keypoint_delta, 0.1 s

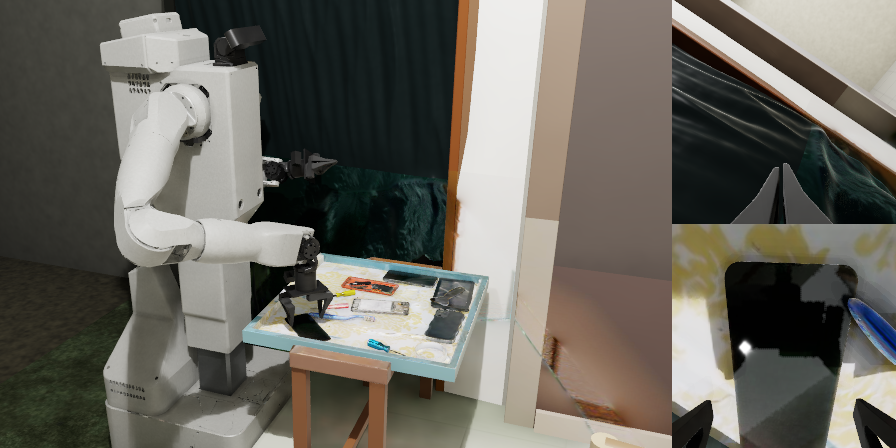R -80 843 1572, 0 100 -1, 89 1 45, 86. L -9 533 2040, 91 -26 -34, 3 83 -56, 3. Camera 877, 0 34 94, 100 0 0

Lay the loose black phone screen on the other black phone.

R500506502496500499505500501 L500500500500497502500504497
